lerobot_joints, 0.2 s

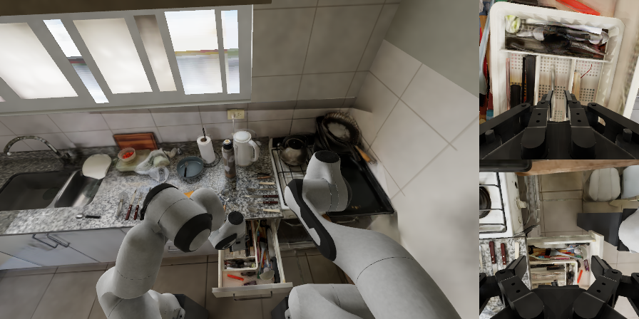R joints 0 -40 1 -154 0 112 44, 323 -302 499, -4 -2 -100, -100 -2 4, 85. L joints -42 34 -1 -142 10 174 73, 316 -2 127, -1 2 -100, -17 99 2, 16. Camera -67 -49 1268, 67 3 -75, 1 -100 -3
{"right_j1.pos": 0.2, "right_j2.pos": -39.5, "right_j3.pos": 0.9, "right_j4.pos": -153.8, "right_j5.pos": -0.4, "right_j6.pos": 111.7, "right_j7.pos": 44.5, "right_grip.pos": 100, "left_j1.pos": -41.6, "left_j2.pos": 34.1, "left_j3.pos": -1.0, "left_j4.pos": -141.5, "left_j5.pos": 9.9, "left_j6.pos": 174.5, "left_j7.pos": 73.2, "left_grip.pos": 19}

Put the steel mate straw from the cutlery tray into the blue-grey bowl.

{"right_j1.pos": 0.2, "right_j2.pos": -39.5, "right_j3.pos": 0.9, "right_j4.pos": -153.8, "right_j5.pos": -0.4, "right_j6.pos": 111.7, "right_j7.pos": 44.5, "right_grip.pos": 100, "left_j1.pos": -41.8, "left_j2.pos": 37.6, "left_j3.pos": -0.8, "left_j4.pos": -139.2, "left_j5.pos": 9.7, "left_j6.pos": 176.6, "left_j7.pos": 72.9, "left_grip.pos": 19}
